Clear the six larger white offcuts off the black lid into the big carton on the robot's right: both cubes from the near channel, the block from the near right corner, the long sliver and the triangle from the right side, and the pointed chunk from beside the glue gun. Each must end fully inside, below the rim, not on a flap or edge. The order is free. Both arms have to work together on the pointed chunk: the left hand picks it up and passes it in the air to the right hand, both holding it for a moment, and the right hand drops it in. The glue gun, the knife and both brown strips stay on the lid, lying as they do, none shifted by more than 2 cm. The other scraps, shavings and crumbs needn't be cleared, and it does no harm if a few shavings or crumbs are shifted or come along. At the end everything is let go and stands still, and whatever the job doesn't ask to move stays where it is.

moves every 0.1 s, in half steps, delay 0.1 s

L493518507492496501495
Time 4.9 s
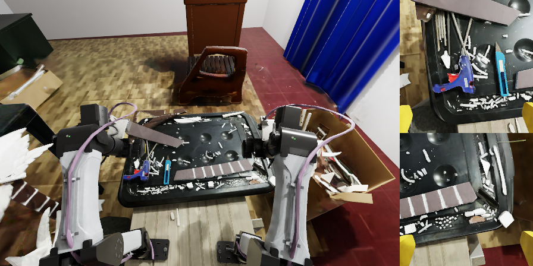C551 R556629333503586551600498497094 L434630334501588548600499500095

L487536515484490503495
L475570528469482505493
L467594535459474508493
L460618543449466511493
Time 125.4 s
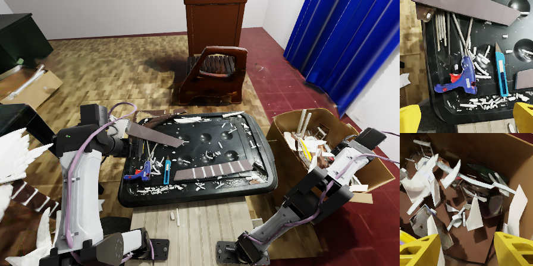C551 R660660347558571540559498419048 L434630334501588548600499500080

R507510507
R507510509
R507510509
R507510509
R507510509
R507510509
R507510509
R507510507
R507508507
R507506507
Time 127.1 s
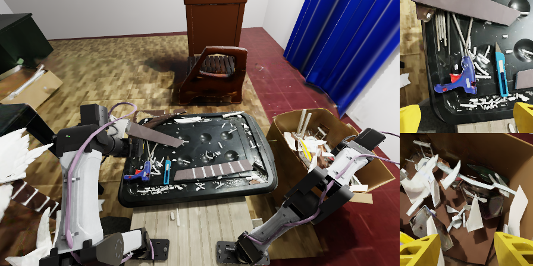C551 R661660347558571541559498419048 L434630334501588548600499500080

R504506504
R504508504
R504508504
R504508504
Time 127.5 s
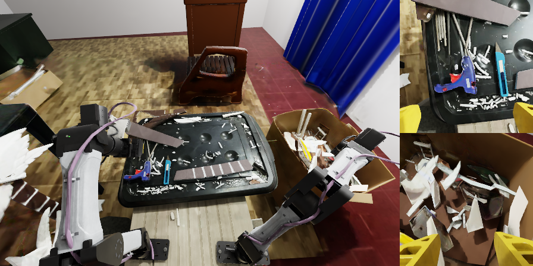C551 R661660347558570541559498419048 L434630334501588548600499500080

R504508504
R504508504
R504508502
R504508502
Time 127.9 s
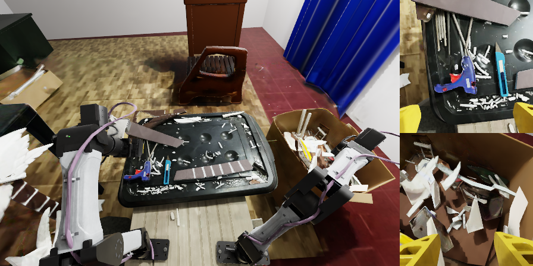C551 R661660347559570541559498419048 L434630334501588548600499500080

R502508502
R502508504
R502508502
R504508502
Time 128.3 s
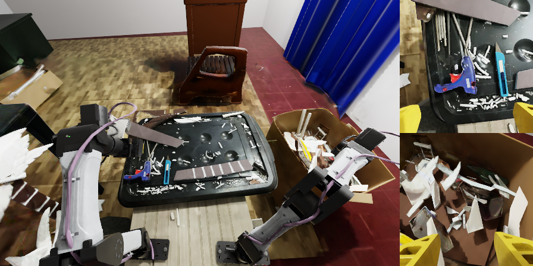C551 R661660347559570541559498419048 L434630334501588548600499500080

done
